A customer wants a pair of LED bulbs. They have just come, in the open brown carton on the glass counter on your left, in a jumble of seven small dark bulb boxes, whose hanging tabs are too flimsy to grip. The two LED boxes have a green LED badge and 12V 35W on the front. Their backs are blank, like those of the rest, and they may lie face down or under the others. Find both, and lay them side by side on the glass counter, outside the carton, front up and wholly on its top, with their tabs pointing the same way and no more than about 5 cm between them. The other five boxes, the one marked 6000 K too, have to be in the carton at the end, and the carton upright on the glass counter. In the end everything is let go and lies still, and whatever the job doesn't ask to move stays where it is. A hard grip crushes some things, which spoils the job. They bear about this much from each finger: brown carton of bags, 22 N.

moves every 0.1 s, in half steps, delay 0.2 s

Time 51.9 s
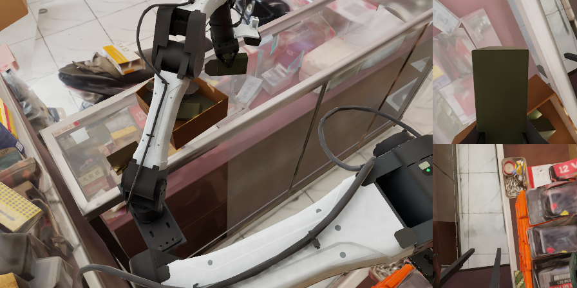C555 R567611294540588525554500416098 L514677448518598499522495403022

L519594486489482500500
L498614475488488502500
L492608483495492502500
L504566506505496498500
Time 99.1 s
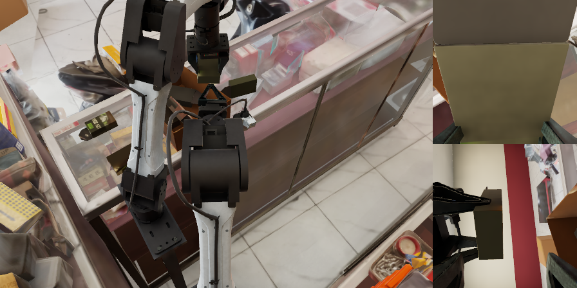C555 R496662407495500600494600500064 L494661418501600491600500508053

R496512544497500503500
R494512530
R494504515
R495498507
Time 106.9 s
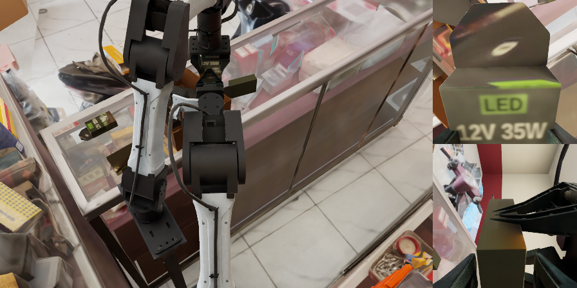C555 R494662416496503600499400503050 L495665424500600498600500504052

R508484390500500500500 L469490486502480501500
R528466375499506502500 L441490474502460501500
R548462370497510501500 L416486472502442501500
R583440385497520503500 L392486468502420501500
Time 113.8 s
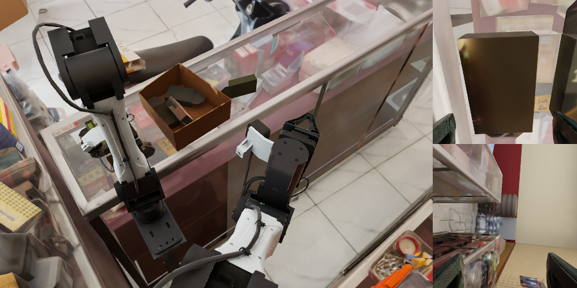C555 R545639358543520588508402518064 L435703384502600497441504581077

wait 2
L500508491500498500500
L497516481498496499500
L500530474494496498500
L507544464491498496500
L516556459487502494500
L518558460487502494500
L515546471493502497500
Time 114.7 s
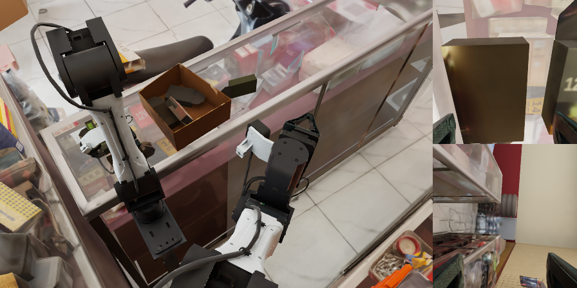C555 R545639358543520588508402518064 L433706385501600499440502580077

L513534480496502498500
L512520481
L513514480494502498500
L514512478493502497500
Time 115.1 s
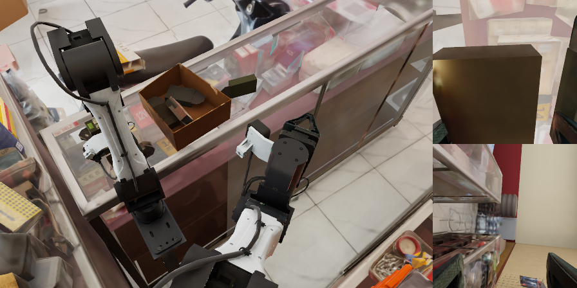C555 R545639358543520588508402518064 L433711385501600499440501580077

L512512477493502497500
L512512477493502497500
L512512477493502497500
L514512478493502497500
L514512478493502497500
L511510479494500498500
L507506483
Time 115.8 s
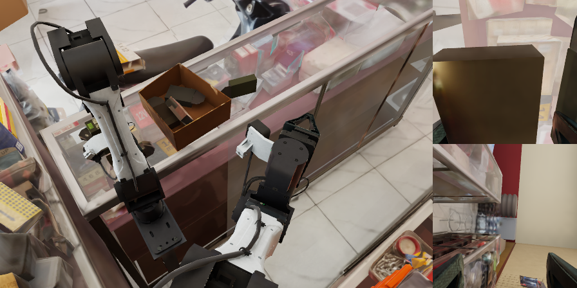C555 R545639358543520588508402518064 L434712384501600498441502580077

L503504493
hold
hold
L501500498500500500472
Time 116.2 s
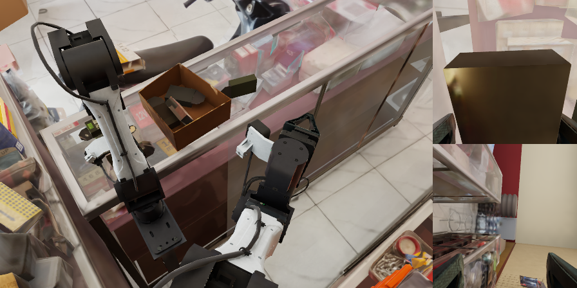C555 R545639358543520588508402518064 L435713382502600497441504580077

L501500498500500500472
L500500500500500500487
L500500500500500500494
L500500500500500500495
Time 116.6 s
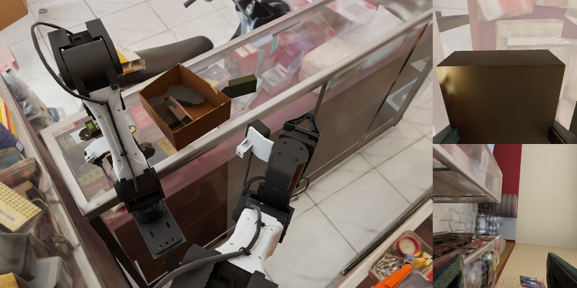C555 R545639358543520588508402518064 L435713382502600497441504580055

L500500500500500500495
L497486507502500501505
L493474512504500502500
L487450525509500504500
L481428538515500506500
L483398554520510509500
L490380563520518509500
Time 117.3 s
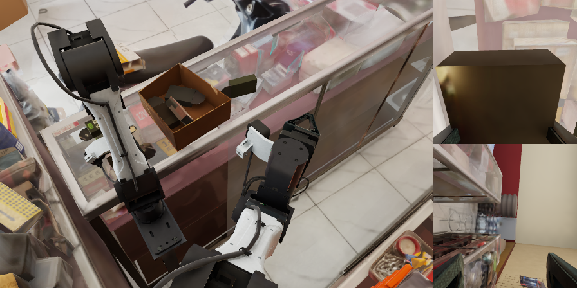C555 R545639358543520588508402518064 L435710381503600495441506580055

L498368569520534509500
L505366574522544510500
L507394553515546506500
L508420532507544503500
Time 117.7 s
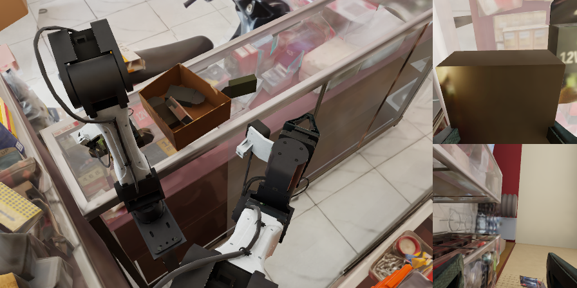C555 R545639358543520588508402518064 L436694385501600498449502586055

L504458515502528501500
L499478513504516502500
L494480519508508501500
L495480517508506501500
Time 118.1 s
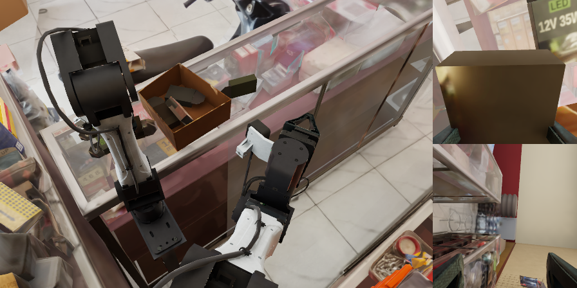C555 R545639358543520588508402518064 L438686387502600497466503594055

L495480517507504503500
L495480517507502503500
L495480517507500503500
L495480517506502501500
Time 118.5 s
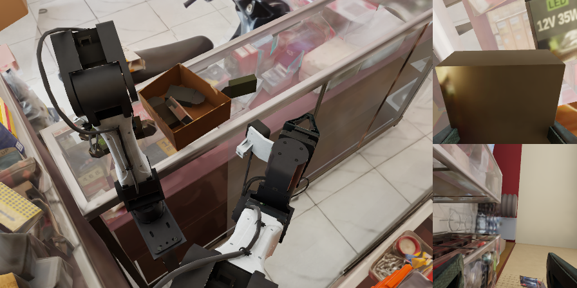C555 R545639358543520588508402518064 L438686387502600497468503595056

L495480517506502501500
L495482515506500502500
L498488510
L498494504
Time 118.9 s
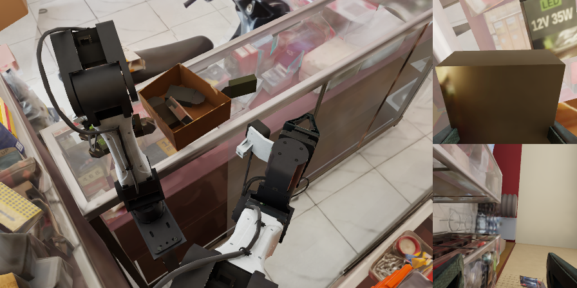C555 R545639358543520588508402518064 L438684389501600498468502595056

hold
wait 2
L510492517504508500500
L521486533506518501500
L547478566511540500500
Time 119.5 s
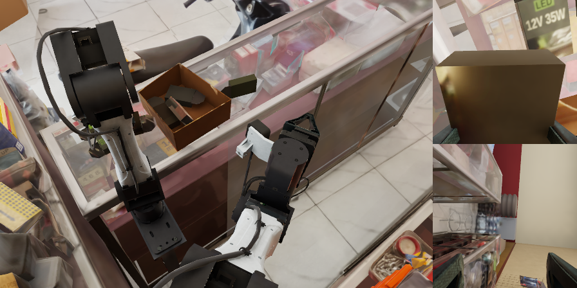C555 R545639358543520588508402518064 L437683390501600500469500595056

L568478589515556500500
L593488606517572501500
L608506608514580502500
L615524611515584506500
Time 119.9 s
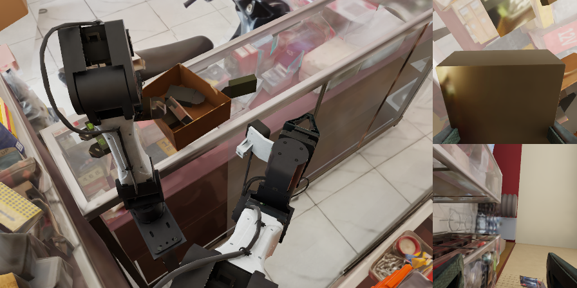C555 R545639358543520588508402518064 L448677404500600510495490599055

L613532610516586509500
L605544600514582513500
L596554590513576516500
L575590543505564518500
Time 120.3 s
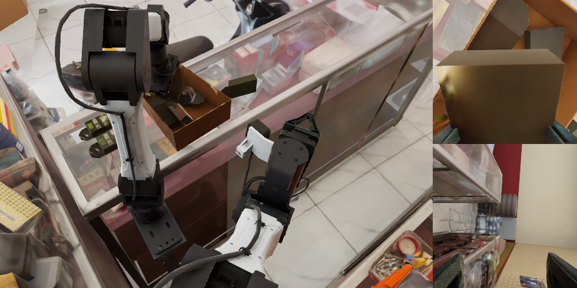C555 R545639358543520588508402518064 L468679424504598521540479589055

L555624504498552519500
L529642473492536518500
L511652450486524518500
L499628458487514516500
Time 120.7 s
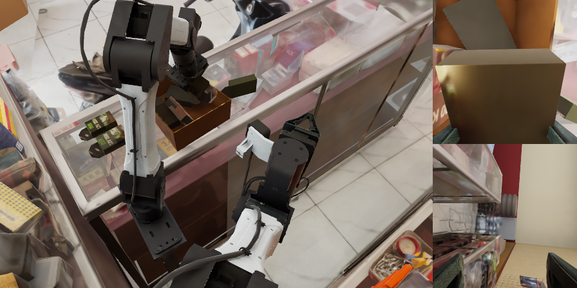C555 R545639358543520588508402518064 L482691433507596528565474571056

L493600471492508514500
L490562493498502510500
L488538503501500507500
L487524501501500507500
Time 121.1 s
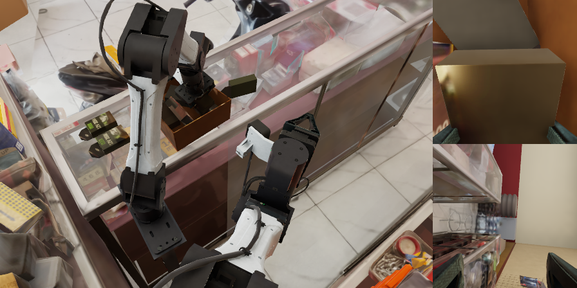C555 R545639358543520588508402518064 L484703432506596527570477568056

L487518501501500507500
L485518495499500508514
L485520494497500507512
L487520494498500506507
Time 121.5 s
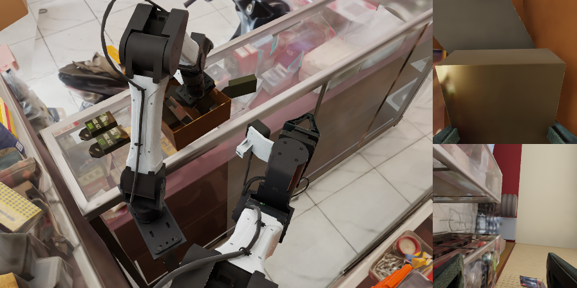C555 R545639358543520588508402518064 L485704433505596529570476567060

L487520494498500506500
L487520494498500506500
L487520494498500506500
L490518493498500506500
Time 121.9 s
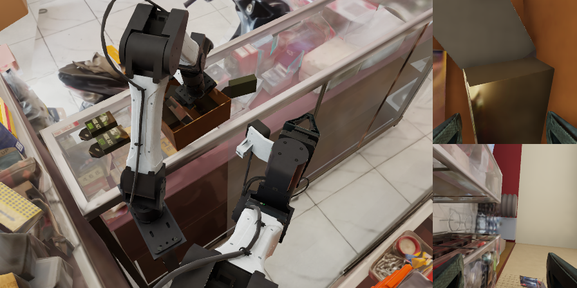C555 R545639358543520588508402518064 L485704433505596529570476567067

L491518492498500506500
L493516491
L495512491
L496510489
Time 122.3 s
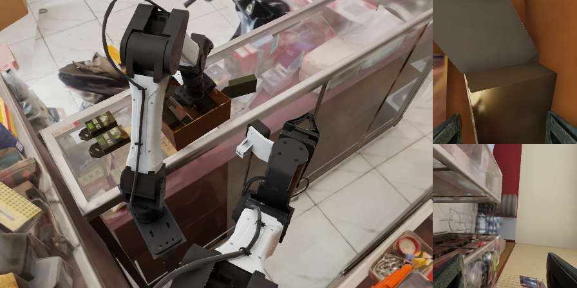C555 R545639358543520588508402518064 L484705434504595530571476567067

L498508490
L500506491
L501504494
L498504495
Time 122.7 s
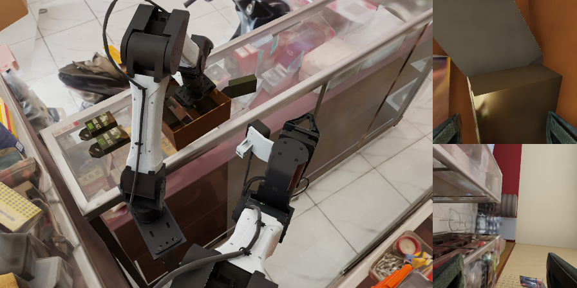C555 R545639358543520588508402518064 L483706433503595530571477567067

L500502496
L500502496
hold
L500482496
L501464494
L503416508508500497500
L507368529518500495500
L513328545522502494500
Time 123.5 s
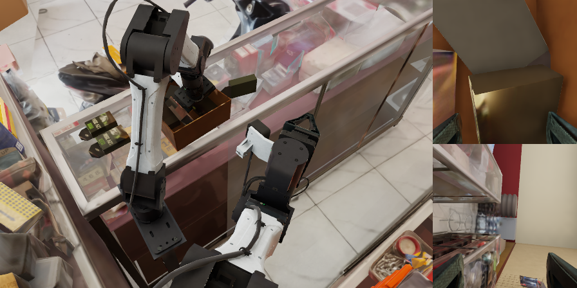C555 R545639358543520588508402518064 L483705430502597525571481568067

L517306556524504495500
L528336560520522498500
L536376557513536501500
L549428548504562506495
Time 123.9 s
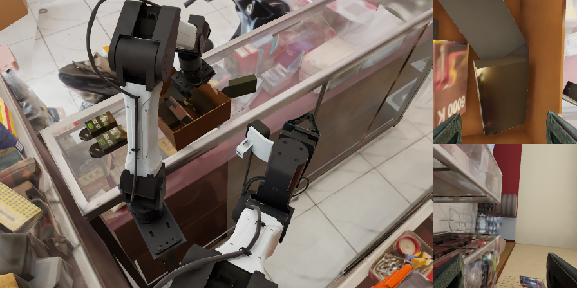C555 R545639358543520588508402518064 L483684432502596527572480566067

L562462542500582509495
L570486539498598510494
L574490536499606508500
L576480542505610504494
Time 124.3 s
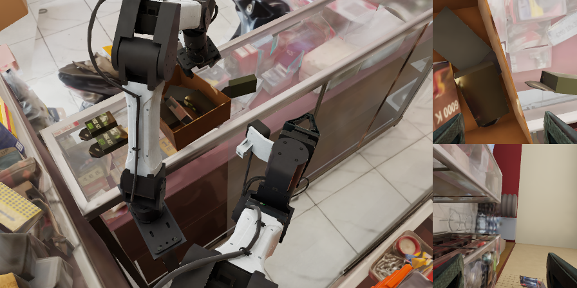C555 R545639358543520588508402518064 L488678437503597524588486544062

L577472544508614501500
L579474543509616500495
L579480543510616498500
L581496540511616494500
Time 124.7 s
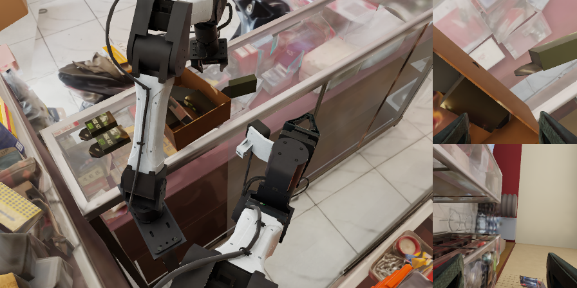C555 R545639358543520588508402518064 L498679442509598516599493487054

L583508536511616494500
L582526531512614492500
L584538532513612490500
L578540527514598489500
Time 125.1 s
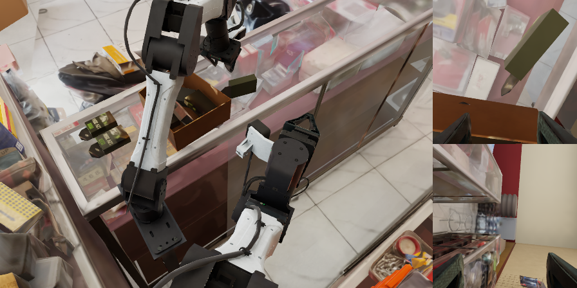C555 R545639358543520588508402518064 L508684448515598511577496437053

L571538527515586487500
L554520517511562485500
L540504513508542486500
L530488511508524486500
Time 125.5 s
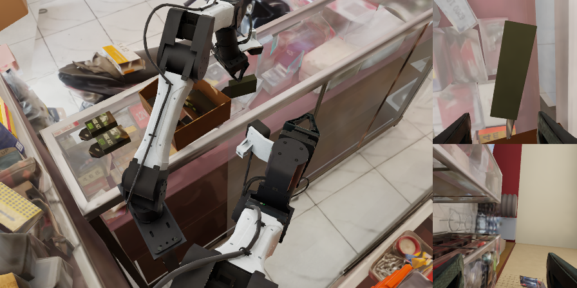C555 R545639358543520588508402518064 L515696450519598505544496410053

L526480511506514487500
L525478509506508487500
L523478508503504488500
L521478507503502488500
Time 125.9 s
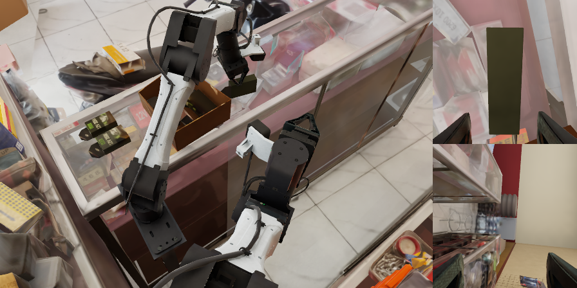C555 R545639358543520588508402518064 L516697450520598504536497407053

L524478506503502488500
L522478505503502488500
L522478505503502488500
L519480506502502490500
L515480506503502493500
